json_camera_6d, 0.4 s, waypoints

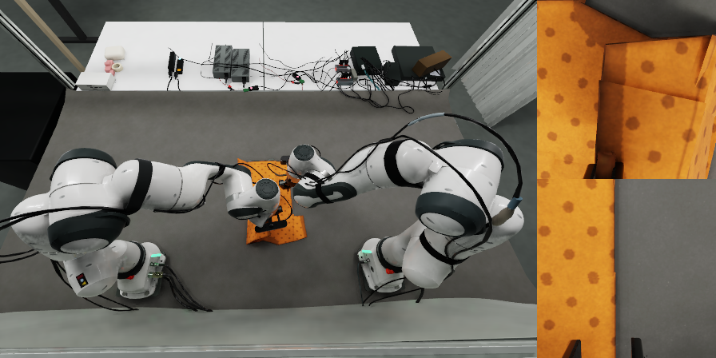R 113 48 1057, -2 39 92, 100 -4 4, 34. L -7 168 982, -1 40 92, -98 19 -10, 13. Camera 1060, 2 -39 -92
{"right": {"position": [0.113, 0.048, 1.057], "rotation": [-0.057, -0.919, 0.391, 0.998, -0.044, 0.042], "gripper": 0.034}, "left": {"position": [-0.007, 0.168, 0.982], "rotation": [0.212, 0.899, -0.384, -0.977, 0.189, -0.097], "gripper": 0.013}}

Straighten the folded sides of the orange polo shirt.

{"right": {"position": [0.113, 0.048, 1.057], "rotation": [-0.065, -0.917, 0.393, 0.998, -0.052, 0.044], "gripper": 0.034}, "left": {"position": [0.025, 0.188, 1.035], "rotation": [0.205, 0.900, -0.386, -0.979, 0.180, -0.099], "gripper": 0.000}}
